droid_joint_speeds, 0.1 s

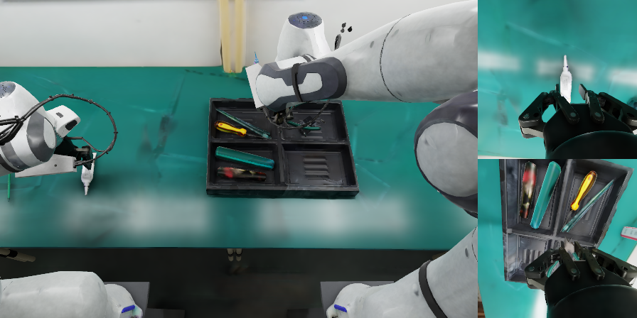R joints 11 15 9 -124 -1 140 99, 537 -133 123, 1 3 -100, 98 18 2, 29. L joints 9 4 10 -153 -2 157 13, 396 472 60, 1 -1 -100, -12 99 -1, 52. Camera 2 -6 847, 47 -1 -88, 0 -100 1

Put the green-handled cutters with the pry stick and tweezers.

[0.36, 0.60, -0.07, 0.98, -0.02, -0.38, 0.87, 1.00, 0.00, 0.00, 0.00, 0.00, 0.00, 0.00, 0.00, 0.41]
